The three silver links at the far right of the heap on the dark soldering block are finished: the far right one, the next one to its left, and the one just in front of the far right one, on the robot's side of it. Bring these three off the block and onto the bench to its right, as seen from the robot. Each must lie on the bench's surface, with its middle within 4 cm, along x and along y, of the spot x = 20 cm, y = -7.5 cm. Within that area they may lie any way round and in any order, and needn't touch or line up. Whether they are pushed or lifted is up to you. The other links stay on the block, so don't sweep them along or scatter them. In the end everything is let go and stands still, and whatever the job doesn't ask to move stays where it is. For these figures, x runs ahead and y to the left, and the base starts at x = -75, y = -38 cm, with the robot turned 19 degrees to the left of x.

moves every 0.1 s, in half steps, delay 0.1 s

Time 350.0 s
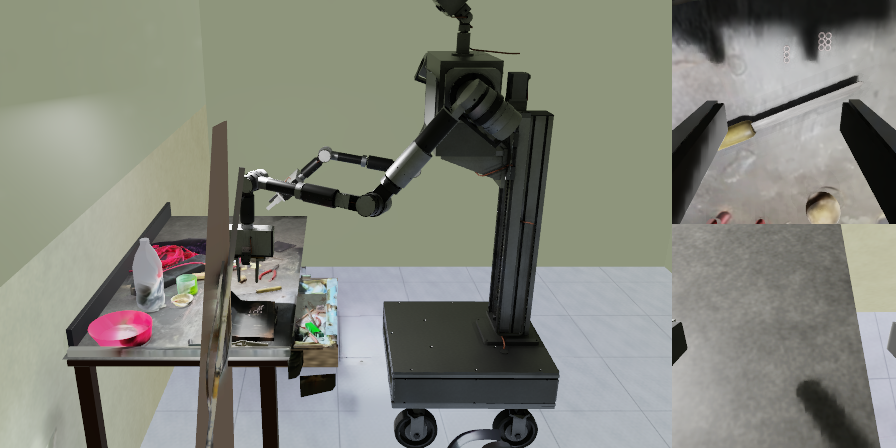C520 R436704862426567501501500600082e580667867 L438704688496600501400496500045e525636661 E500545

L502484504
L506476506e498496490
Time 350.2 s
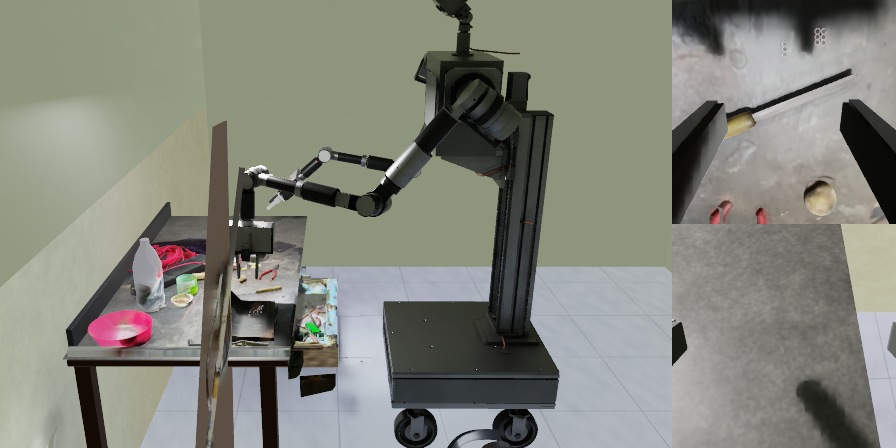C520 R436704862426567501501500600082e580667867 L438703688496600501400496500045e525636661 E500545

L506472508e498496490
L506474504
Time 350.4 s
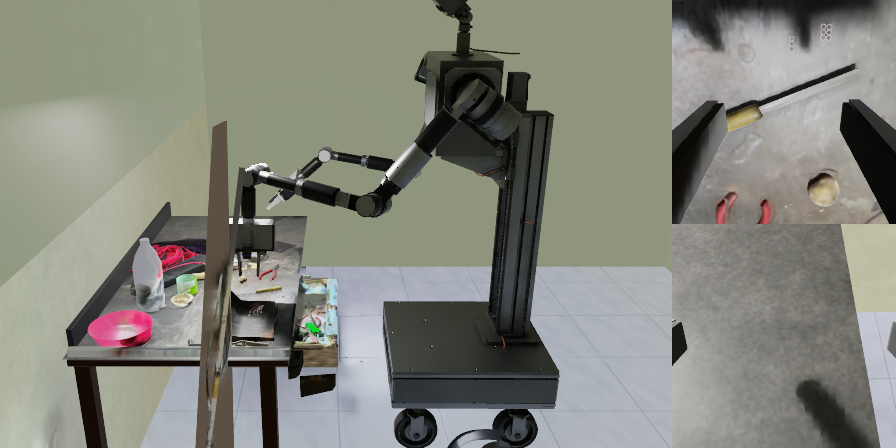C520 R436704862426567501501500600082e580667867 L439700689496600502400496500045e525636660 E500545

L502482504
L500494502
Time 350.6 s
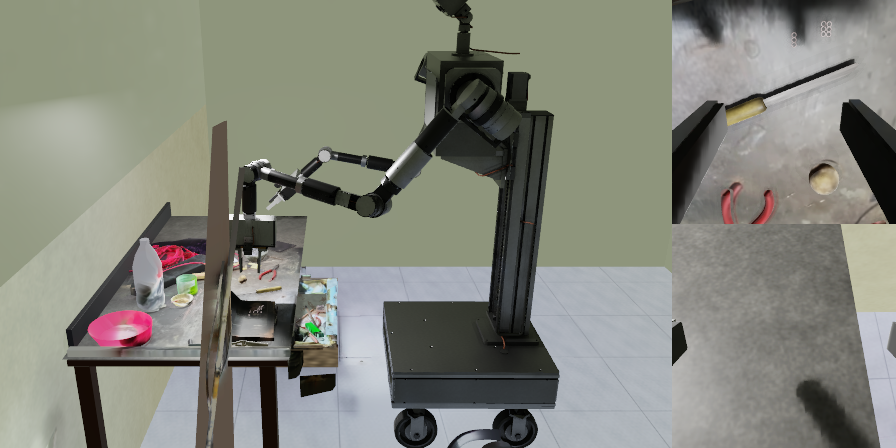C520 R436704862426567501501500600082e580667867 L439698690496600502400496500045e525636660 E500545

hold
hold
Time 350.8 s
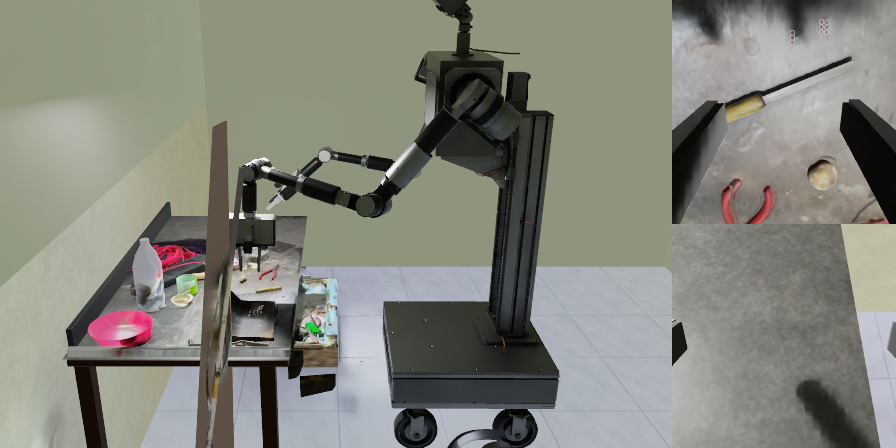C520 R436704862426567501501500600082e580667867 L439698690496600502400496500045e525636660 E500545

hold
hold
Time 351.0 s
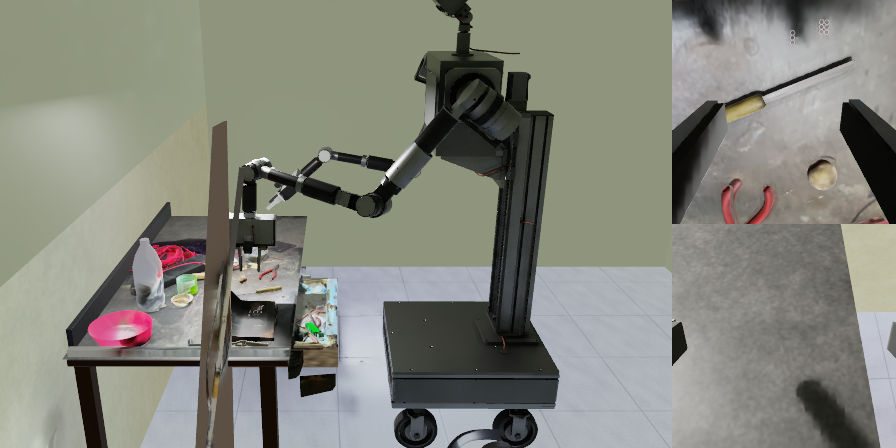C520 R436704862426567501501500600082e580667867 L439698690496600502400496500045e525636660 E500545

hold
hold
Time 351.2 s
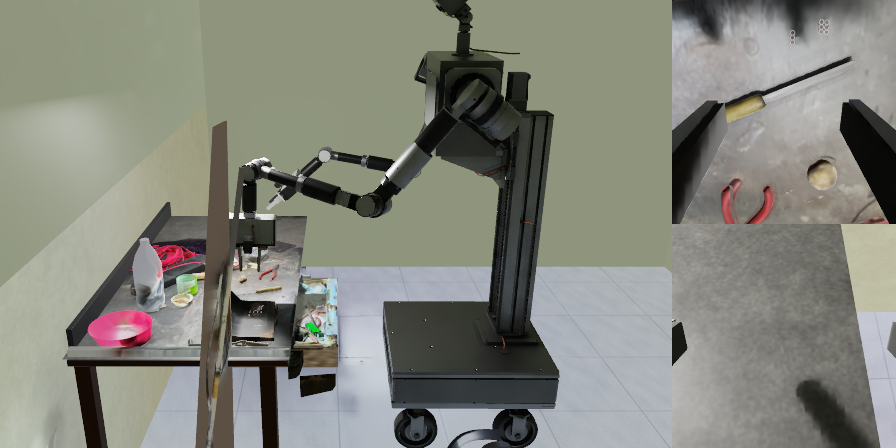C520 R436704862426567501501500600082e580667867 L439698690496600502400496500045e525636660 E500545

hold
hold
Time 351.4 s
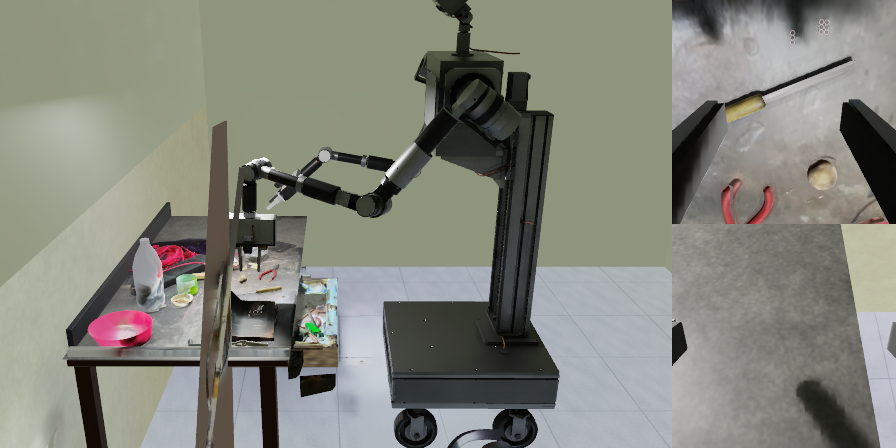C520 R436704862426567501501500600082e580667867 L439698690496600502400496500045e525636660 E500545

hold
hold
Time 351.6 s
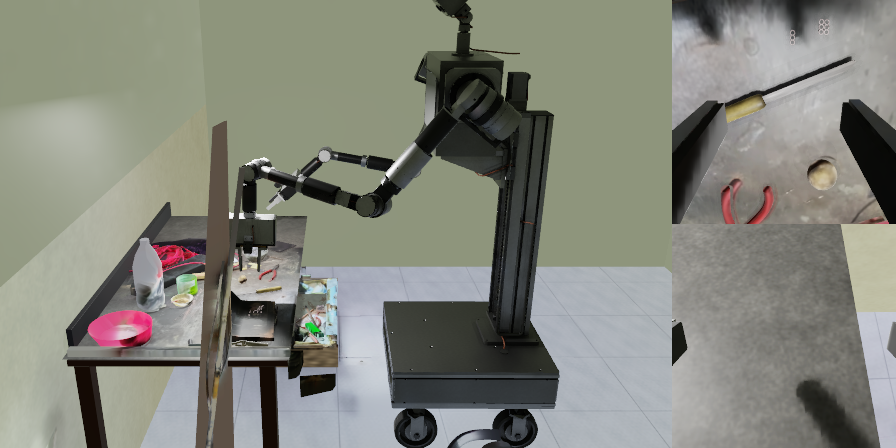C520 R436704862426567501501500600082e580667867 L439698690496600502400496500045e525636660 E500545

hold
hold
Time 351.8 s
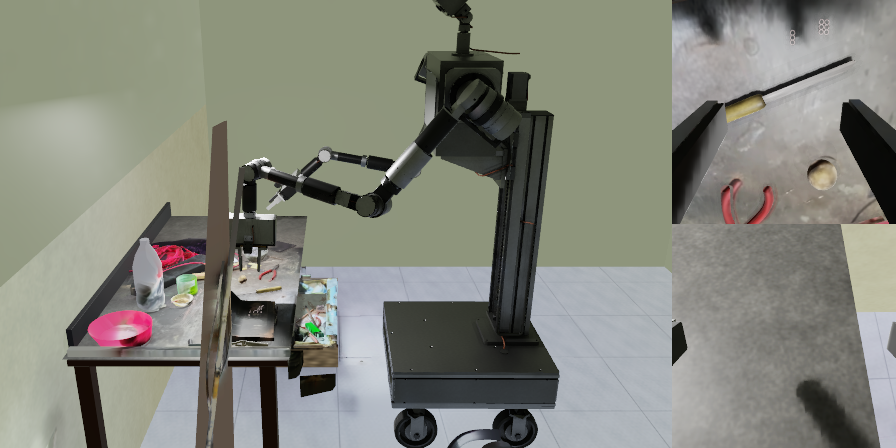C520 R436704862426567501501500600082e580667867 L439698690496600502400496500045e525636660 E500545

done
